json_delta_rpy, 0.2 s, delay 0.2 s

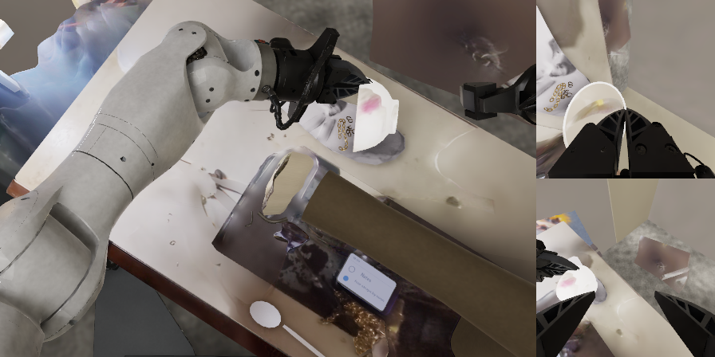R 464 -322 213, 54 14 -83, 23 -97 -1, 89. L 513 -165 120, 14 -90 -42, 51 -30 81, 5. Camera 159 -3 861, 27 -3 -96, 0 -100 3

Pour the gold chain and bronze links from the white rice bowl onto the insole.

{"left": {"position": {"x": 0.2, "y": 3.4, "z": 0.1}, "rotation": {"roll": -2.0, "pitch": 0.5, "yaw": 0.7}, "grip": 0.00}}
